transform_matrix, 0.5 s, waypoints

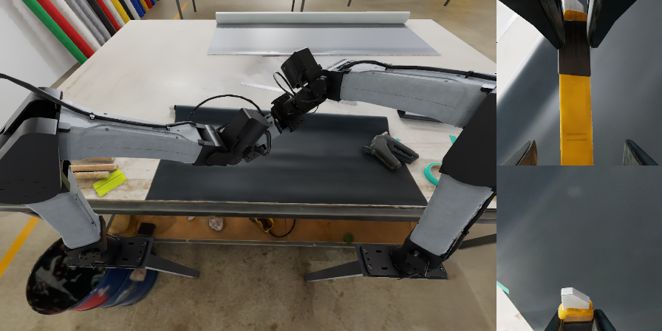R 374 -59 146, 32 45 -83, -59 -59 -55, 17. L 328 1 131, 79 -28 -55, -59 -57 -57, 50. Camera -75 4 557, 56 3 -83, 3 -100 -1
right matrix: 0.737 -0.593 0.324 0.374 -0.671 -0.588 0.451 -0.059 -0.077 -0.550 -0.832 0.146; gripper: 0.017
left matrix: 0.150 -0.594 0.790 0.328 -0.775 -0.567 -0.278 0.001 0.613 -0.571 -0.546 0.131; gripper: 0.050

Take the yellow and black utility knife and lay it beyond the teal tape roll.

right matrix: 0.689 -0.647 0.328 0.418 -0.717 -0.539 0.443 -0.153 -0.109 -0.540 -0.834 0.160; gripper: 0.000
left matrix: 0.154 -0.587 0.795 0.257 -0.779 -0.567 -0.268 0.038 0.608 -0.578 -0.544 0.168
